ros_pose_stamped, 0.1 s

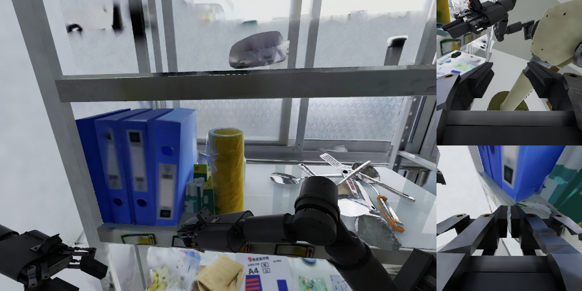R 508 105 22, 50 70 -50, 81 -58 0, 5. L 363 269 37, -25 -95 -19, -92 17 36, 54. Base. Camera 106 1 403, 95 3 -32, 2 -100 -2
right_pose: {position: {x: 0.5075, y: 0.1048, z: 0.0219}, orientation: {x: -0.772, y: -0.395, z: -0.444, w: 0.228}}
right_gripper: {position: 0.0046}
left_pose: {position: {x: 0.3633, y: 0.2690, z: 0.0365}, orientation: {x: 0.577, y: -0.513, z: 0.286, w: 0.567}}
left_gripper: {position: 0.0543}
base: {forward: 0.0000, left: 0.0000, turn_left: 0.000}

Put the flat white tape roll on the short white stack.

right_pose: {position: {x: 0.5082, y: 0.1028, z: 0.0230}, orientation: {x: -0.772, y: -0.396, z: -0.443, w: 0.226}}
right_gripper: {position: 0.0000}
left_pose: {position: {x: 0.3632, y: 0.2689, z: 0.0365}, orientation: {x: 0.577, y: -0.513, z: 0.286, w: 0.567}}
left_gripper: {position: 0.0551}
